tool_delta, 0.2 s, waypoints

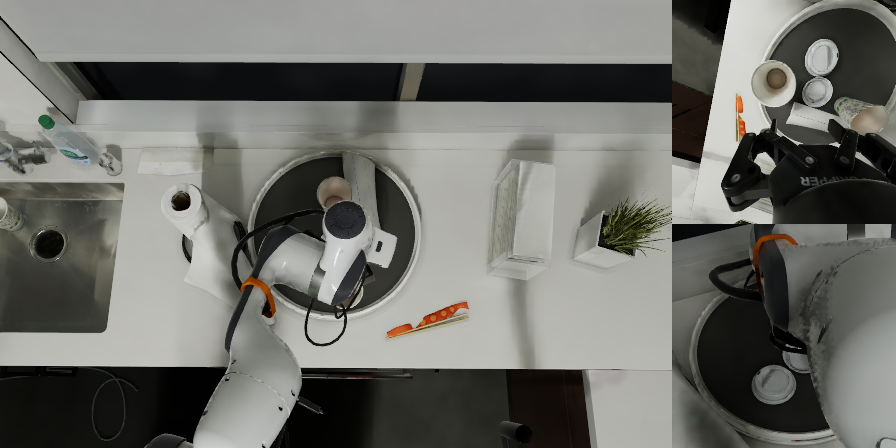R 39 1198 278, 8 100 5, -44 -1 90, 88. Camera 1389, 0 96 28, 100 0 0

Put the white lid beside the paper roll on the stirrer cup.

R576546526500486492501
